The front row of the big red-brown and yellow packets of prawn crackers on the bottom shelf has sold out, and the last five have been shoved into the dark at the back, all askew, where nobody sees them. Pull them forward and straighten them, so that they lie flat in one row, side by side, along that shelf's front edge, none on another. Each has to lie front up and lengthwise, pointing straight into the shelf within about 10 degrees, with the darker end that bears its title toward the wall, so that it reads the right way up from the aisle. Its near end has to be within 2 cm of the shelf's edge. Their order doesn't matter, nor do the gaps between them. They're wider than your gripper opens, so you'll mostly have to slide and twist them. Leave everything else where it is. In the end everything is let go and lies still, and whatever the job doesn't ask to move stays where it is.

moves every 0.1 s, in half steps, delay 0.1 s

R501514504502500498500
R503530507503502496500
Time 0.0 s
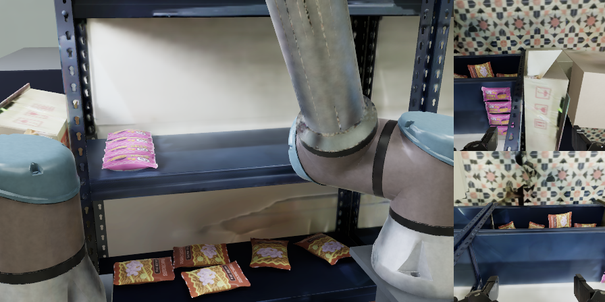C518 R571497493490589544402498481088 L412497461491589544402499483087

R507574517507500497500
R510612524509500497500
R513660535514498500500
R515694541516496503500
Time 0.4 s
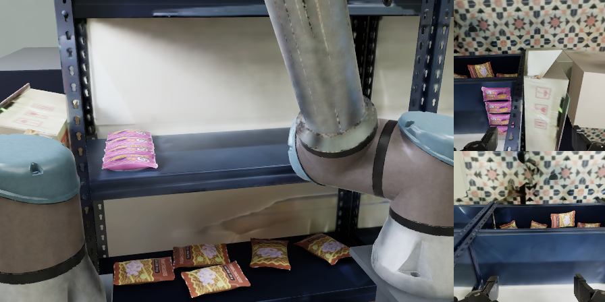C518 R572504494491588546402500481088 L412497461491589544402499483087

R517718545520496503500
R519732546522494504500
R519738546521494506500
R517742543523494506500
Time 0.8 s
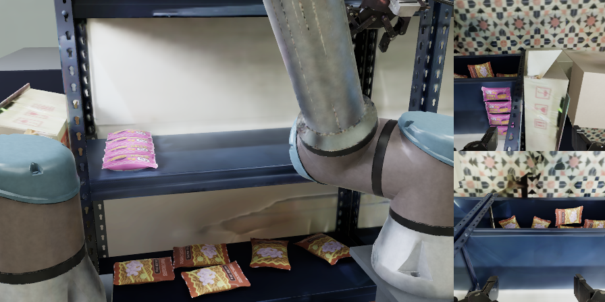C518 R575529500489584552402500479088 L412497461491589544402499483087

R517742543523494506500
R515742543523494506500
R513740543521494506500
R511740542521494506500
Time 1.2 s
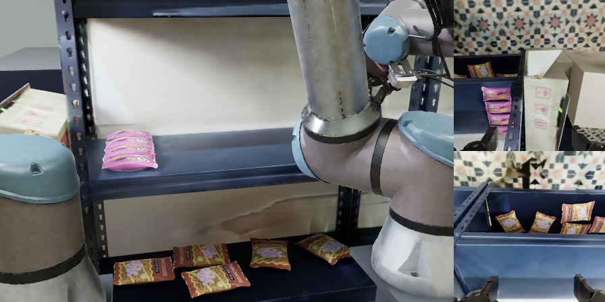C518 R578559507485579560403500476088 L412497461491589544402499483087

R511740544521496506500
R511744546519496505500
R512754551519496505500
R511768555519496505500
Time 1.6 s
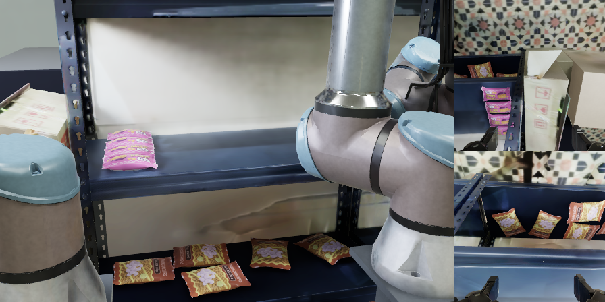C518 R580584512483574565403500475088 L412497461491589544402499483087

R510780560517496505500
R508790564515496505500
R505794566513498504500
R501788567510498502500
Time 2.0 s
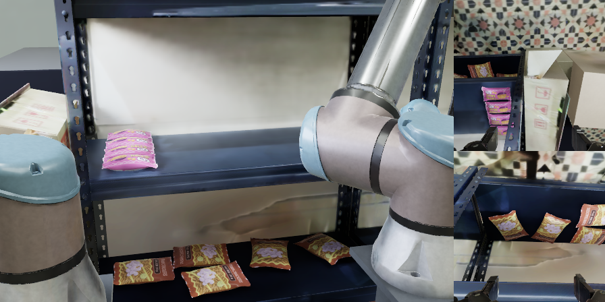C518 R583612520481569570404500473088 L411497461491589544402499483087

R499760565506498501500
R500732563
R499680553
R499638542
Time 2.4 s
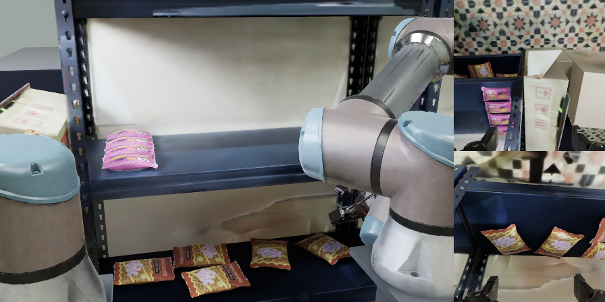C518 R583644529480567572404500472088 L411497461491589544402499483087

R499588528
R499552516
R499528508
R500514502
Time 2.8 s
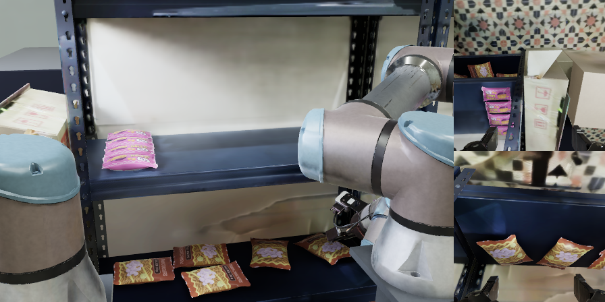C518 R583657533480566572404500472088 L411497461491589544402499483087

R500508500
R500504500
hold
hold
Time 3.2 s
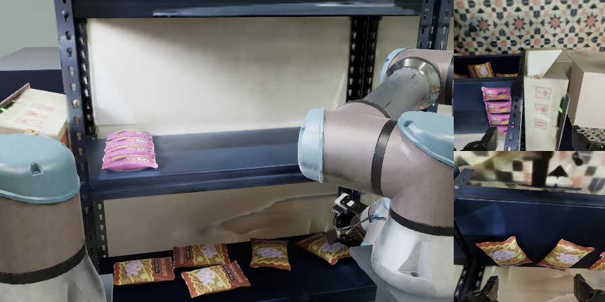C518 R583658533479567572404500472088 L411497461491589544402499483087

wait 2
R500504510
R500510522
R501524555500502500500
R502536584
R504552622504504501500
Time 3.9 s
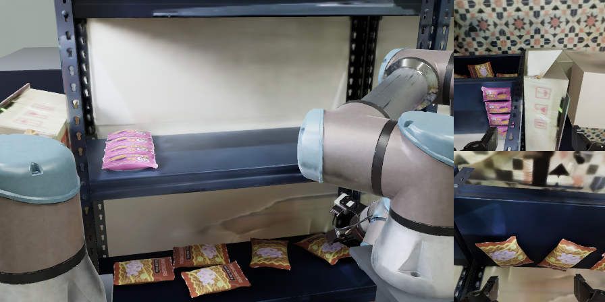C518 R583659536480567572404500472088 L411497461491589544402499483087

R505564653504504501500
R505570675506504501500
R505574689506506501500
R504574697506506501500
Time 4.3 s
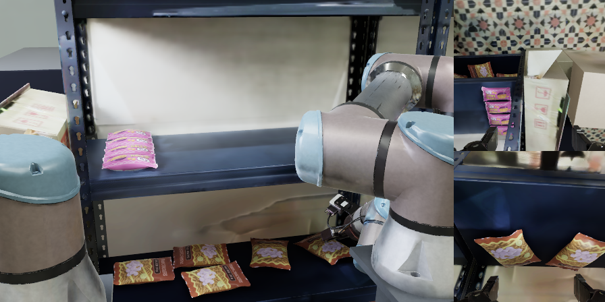C518 R584667552481565573403500474088 L411497461491589544402499483087

R503574701506506503500
R501576701506506503500
R501580699506508503500
R501580679506506501500
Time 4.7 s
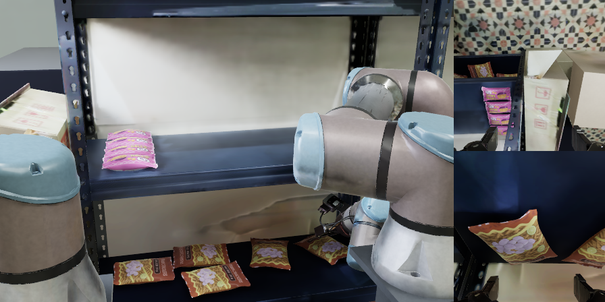C518 R585676576482564575403500476088 L411497461491589544402499483087

R500580658506506501500
R501564618
R500550583
R500532551
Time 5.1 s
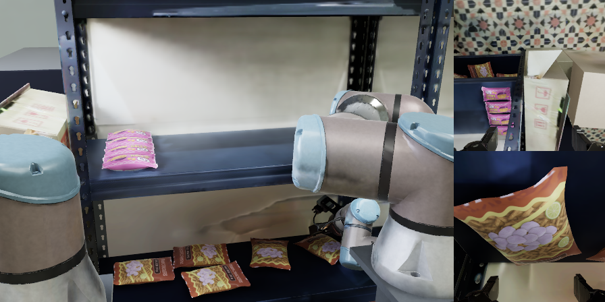C518 R585685596483562577402500479088 L411497461491589544402499483087

R499520528
R500510514
R499506506
hold
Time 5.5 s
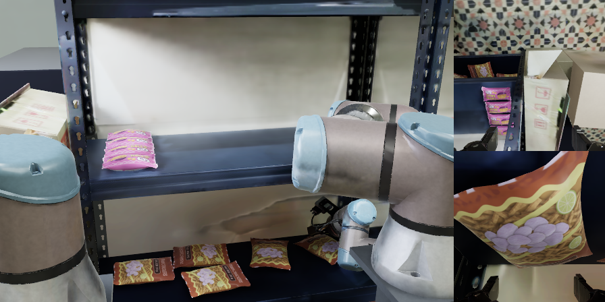C518 R585689600484561577402500479088 L411497461491589544402499483087

hold
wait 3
R502506488500504500500
R506512479500506500500
R506530475500508500500
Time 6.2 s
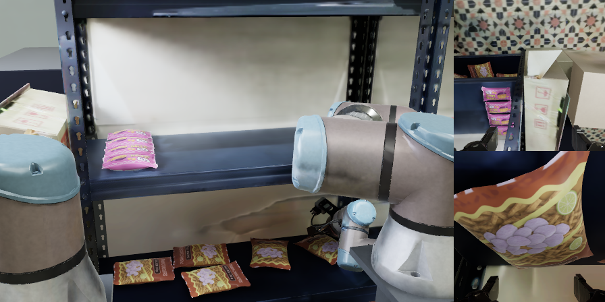C518 R585689600484561577402500480088 L411497461491589544402499483087

R506546475500508500500
R505552483
R504550488
R506538491
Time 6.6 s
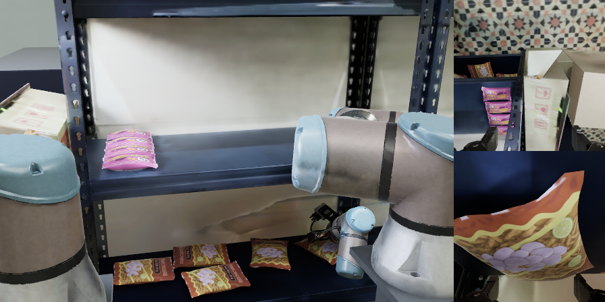C518 R585694597486562578402500483088 L411497461491589544402499483087

R506526491
R514514476500510500500
R525508462500516500500
R539508436498526500500
